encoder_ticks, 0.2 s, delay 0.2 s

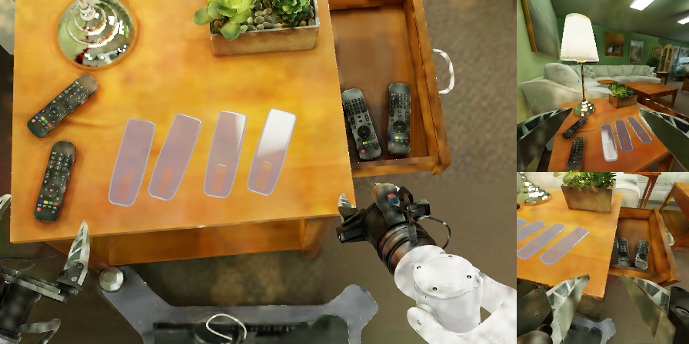R joints -89 -32 40 -106 58 14 -26, 403 -185 64, 67 21 -71, 28 -96 -2, 59. L joints 137 -79 -115 -107 -24 -20 -40, 337 283 241, 94 -32 -7, -32 -95 0, 108. Camera 142 -6 1099, 29 -1 -96, -2 -100 0
1033,1684,2505,839,2711,2203,1755,59,3608,1146,741,827,1774,1823,1596,108

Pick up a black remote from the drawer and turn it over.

1228,1535,2563,1068,2838,2423,1718,59,3608,1146,741,827,1774,1823,1596,108
